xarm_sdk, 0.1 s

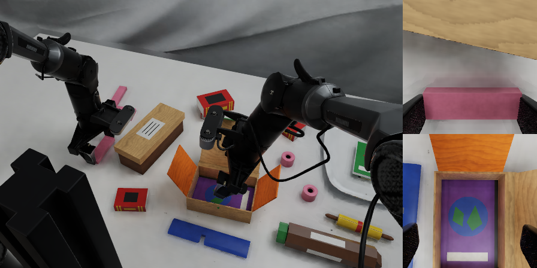R 301 1 95, -1 36 -93, 100 7 1, 91. L 337 316 16, 0 1 -100, -100 1 0, 79. Camera -100 -86 616, 66 23 -72, 32 -95 0
right.set_servo_cartesian([300.9, 1.3, 95.3, 179.2, -21.4, 94.0])
right.set_gripper_position(774)
left.set_servo_cartesian([336.7, 316.2, 16.2, 179.9, 0.3, -90.4])
left.set_gripper_position(672)

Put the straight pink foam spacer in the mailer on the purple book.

right.set_servo_cartesian([326.3, -25.8, 127.0, 175.7, -22.8, 84.8])
right.set_gripper_position(775)
left.set_servo_cartesian([339.5, 316.0, 67.3, 186.3, 0.8, -90.4])
left.set_gripper_position(583)
